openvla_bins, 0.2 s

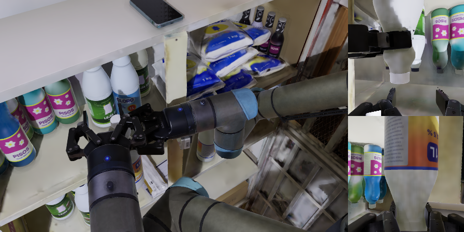R -125 48 680, -96 25 -13, 28 71 -65, 43. L -143 -6 616, -25 -68 69, -97 18 -17, 65. Camera 712, 0 -67 -74

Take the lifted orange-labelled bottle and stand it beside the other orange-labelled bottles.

133 130 134 128 130 130 12 128 128 128 128 128 128 192
